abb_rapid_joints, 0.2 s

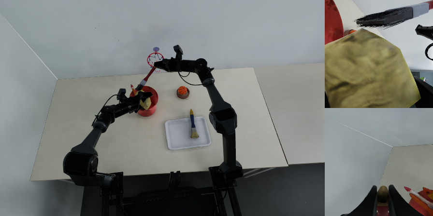R joints 9 129 -126 73 57 -17, 521 20 341, 33 91 -24, 35 -36 -86, 12. L joints -12 85 -53 -88 38 29, 372 88 251, 55 -72 -41, 7 -45 89, 85. Camera -118 12 1071, 47 -1 -88, -5 -100 -2
T_ROB_R: MoveAbsJ [8.7,129.0,-125.8,73.3,56.6,-16.8], vmax, fine, tool0;
T_ROB_R: g_MoveTo 11.8;
T_ROB_L: MoveAbsJ [-12.3,84.8,-53.2,-87.7,37.6,29.1], vmax, fine, tool0;
T_ROB_L: g_MoveTo 85.1;

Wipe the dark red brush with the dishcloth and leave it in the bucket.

T_ROB_R: MoveAbsJ [8.8,129.8,-127.3,73.2,57.1,-16.1], vmax, fine, tool0;
T_ROB_R: g_MoveTo 0.0;
T_ROB_L: MoveAbsJ [-12.2,83.6,-52.2,-88.5,37.9,30.0], vmax, fine, tool0;
T_ROB_L: g_MoveTo 70.3;
